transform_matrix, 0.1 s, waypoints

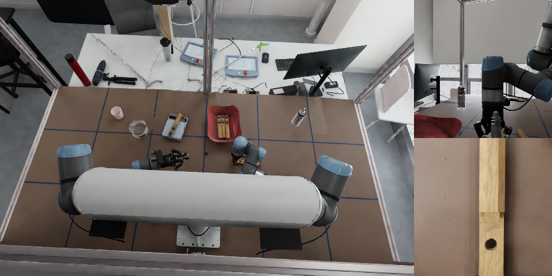R 420 -220 23, 0 0 -100, -99 11 0, 26. L 355 98 223, 25 -97 1, -97 -25 0, 21. Camera -155 -25 1609, 42 0 -91, 4 -100 2
right matrix: -0.110 -0.994 0.002 0.420 -0.994 0.110 0.000 -0.220 0.000 -0.002 -1.000 0.023; gripper: 0.026
left matrix: -0.003 -0.967 0.255 0.355 0.005 -0.255 -0.967 0.098 1.000 -0.002 0.005 0.223; gripper: 0.021

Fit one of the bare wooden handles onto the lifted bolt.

right matrix: -0.118 -0.993 -0.004 0.420 -0.993 0.118 0.000 -0.218 0.001 0.004 -1.000 0.096; gripper: 0.000
left matrix: -0.005 -0.969 0.248 0.355 0.005 -0.248 -0.969 0.098 1.000 -0.004 0.006 0.223; gripper: 0.000
